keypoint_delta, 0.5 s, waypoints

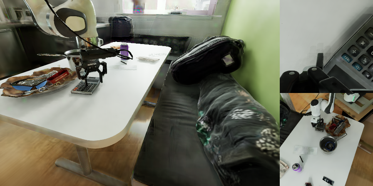R -218 300 604, 0 100 2, -81 1 -58, 71. Camera 321, 2 50 87, 100 -3 0

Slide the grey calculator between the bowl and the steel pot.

R489513523495501491504498495
